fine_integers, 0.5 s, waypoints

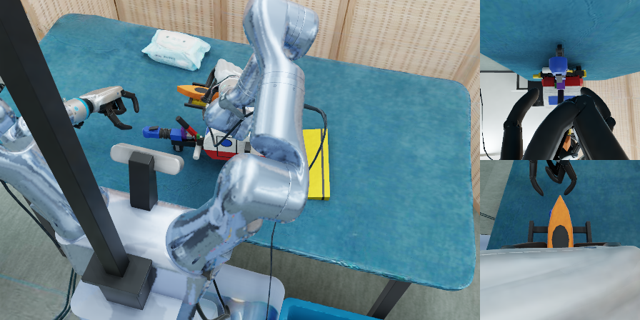R 405 12 233, -6 75 -66, 100 7 -1, 27, tips -7 98 113, -25 119 141, -25 80 84, -39 82 69, -57 80 62. L 375 208 114, 9 -86 -50, 99 10 2, 52, tips 31 87 123, 57 129 143, 46 80 85, 53 84 62, 67 80 48. Camera -353 -277 1058, 57 15 -80, 27 -96 1
40523,1212,23282,-16518,-17549,-7366,2694,-726,9758,11334,-2478,11877,14056,-2465,8048,8364,-3916,8195,6908,-5668,8001,6162,37501,20824,11435,14958,16349,-8436,5195,3105,8728,12346,5659,12859,14317,4616,7988,8467,5307,8424,6185,6675,8022,4831

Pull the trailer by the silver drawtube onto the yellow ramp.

40057,845,21527,-16440,-18104,-7279,0,-736,9742,11366,-2478,11869,14053,-2465,8048,8364,-3916,8195,6908,-5667,8001,6161,37196,20469,9096,14592,16618,-8406,4976,3108,8724,12351,5659,12871,14319,4616,7988,8466,5307,8425,6185,6675,8022,4831
